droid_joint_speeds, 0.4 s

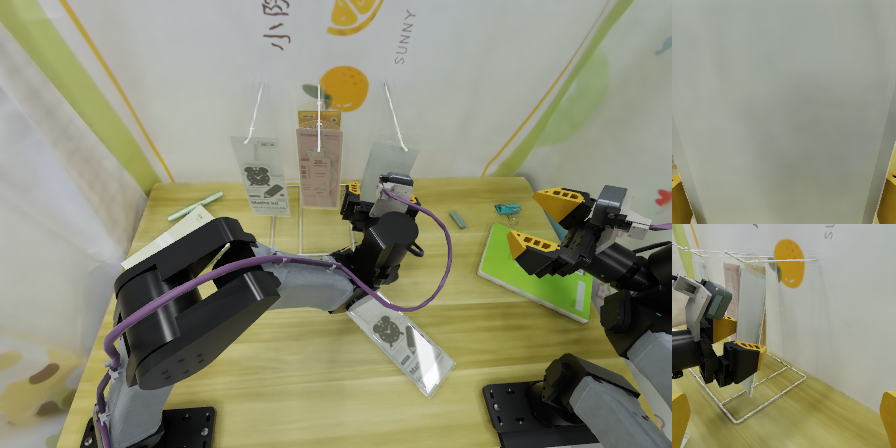R joints -28 44 13 33 -73 0, 245 -283 237, 71 70 1, 70 -71 4, 93. L joints -61 123 70 46 -52 1, 369 -74 160, 99 -15 -8, -16 -98 -13, 84. Camera -13 54 620, 56 -7 -83, -7 -100 3

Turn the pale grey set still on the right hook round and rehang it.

[-0.01, 0.00, 0.00, 0.00, -0.01, 0.00, 0.00, 0.00, -0.02, -0.02, 0.00, 0.00, 0.00, 0.29]
